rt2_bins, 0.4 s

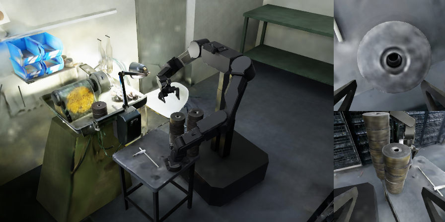R 285 -129 269, 20 92 -33, 98 -22 -1, 100. L 491 218 41, -4 -24 -97, -98 21 -2, 100. Camera 1242 1261 1332, -45 -69 -56, -83 55 0

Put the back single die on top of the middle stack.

0 128 128 128 128 128 128 0 128 127 125 128 128 128 1
